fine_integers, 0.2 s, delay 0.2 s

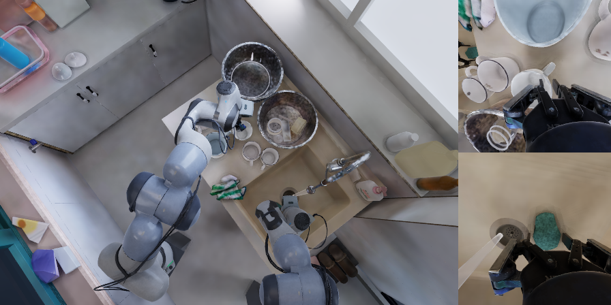R 458 -86 14, 3 13 -99, -97 24 0, 75. L 675 301 214, -7 -18 -98, 35 92 -19, 28. Camera 357 139 1562, 14 9 -99, 51 -86 -1
45762,-8558,1427,-18635,23902,1278,7458,67547,30053,21366,-5534,-30362,2966,2818

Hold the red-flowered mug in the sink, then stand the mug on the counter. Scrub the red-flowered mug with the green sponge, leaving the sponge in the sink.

45704,-8516,5597,-18631,23906,1279,8010,68159,30669,24663,-5418,-30501,2937,2760
